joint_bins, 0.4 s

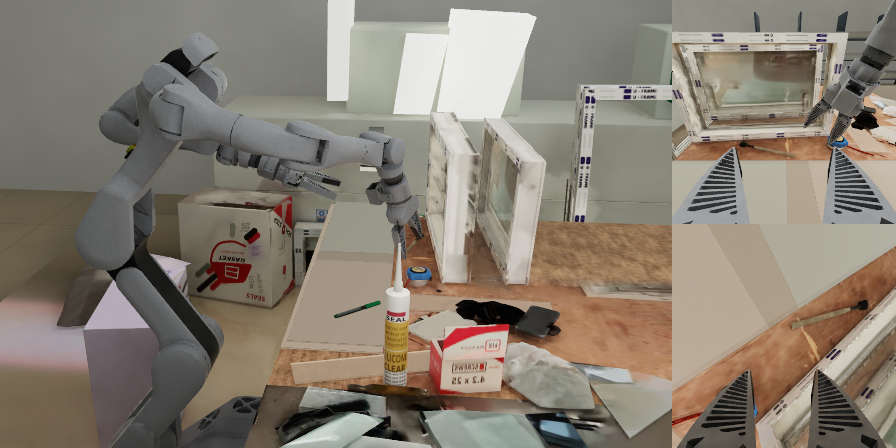R joints 28 -15 -97 -80 -10 -8 55, 570 144 81, 23 32 -92, 48 78 40, 81. L joints 129 -3 -8 -164 -5 16 -5, 340 257 207, 94 0 -35, 0 -100 -1, 119. Camera 544 -1768 840, -9 93 -34, 100 10 0

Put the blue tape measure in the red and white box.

143 134 113 143 111 177 136 174 128 128 128 128 128 128 128 253
